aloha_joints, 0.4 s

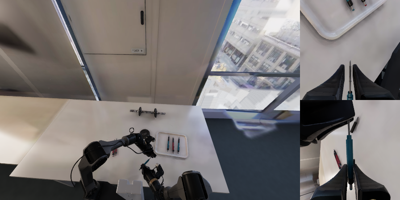R joints 98 100 -25 74 -54 63, 133 8 80, 71 52 -48, -32 -37 -87, 9. L joints -45 106 -64 -43 44 24, 209 -46 82, -13 -49 -86, -58 -67 47, 14. Camera -100 -42 952, 71 4 -71, 6 -100 1
[-0.793, 1.848, -1.126, -0.758, 0.761, 0.412, 0.14, 1.717, 1.741, -0.442, 1.289, -0.942, 1.098, 0.09]

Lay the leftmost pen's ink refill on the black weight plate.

[-0.796, 1.848, -1.137, -0.760, 0.758, 0.411, 0.04, 1.717, 1.741, -0.443, 1.289, -0.942, 1.098, 0.00]
